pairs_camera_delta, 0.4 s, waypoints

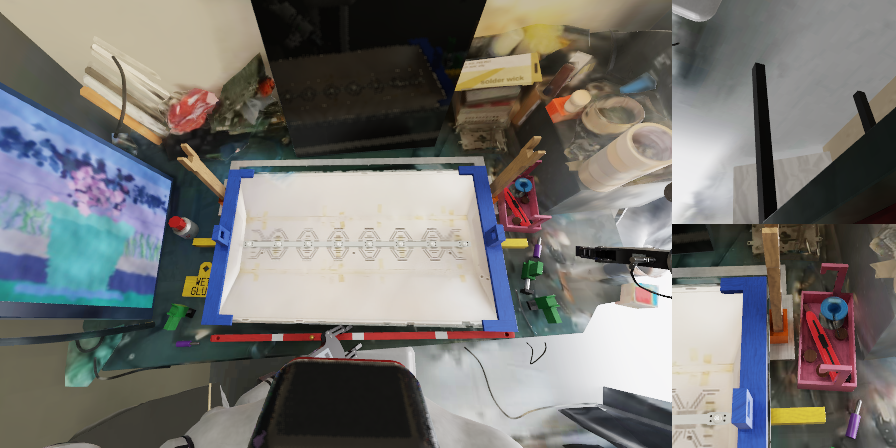R 461 49 493, 6 1 100, 100 0 -6, 31. L 36 278 674, 73 -22 65, -47 -85 25, 41. Camera 750, -6 -35 -94

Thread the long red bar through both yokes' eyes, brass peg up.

R: position x=+0 y=+0 z=+0 grip=+1 | L: position x=+2 y=+13 z=-3 rotation rx=-2.2 ry=+5.4 rz=+17.1 grip=-2
